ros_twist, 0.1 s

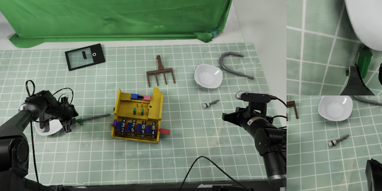R 261 -325 203, 64 -7 -77, -8 -100 3, 0. L 290 284 29, 6 -19 -98, 97 25 1, 33. Camera -1 -1 860, 44 0 -90, 0 -100 0

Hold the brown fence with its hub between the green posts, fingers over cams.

right_twist: {linear: {x: 0.000, y: 0.000, z: 0.000}, angular: {x: 0.00, y: 0.00, z: 0.00}}
right_gripper: {position: 0.000}
left_twist: {linear: {x: 0.003, y: -0.004, z: -0.027}, angular: {x: 0.00, y: 0.00, z: 0.00}}
left_gripper: {position: 0.034}
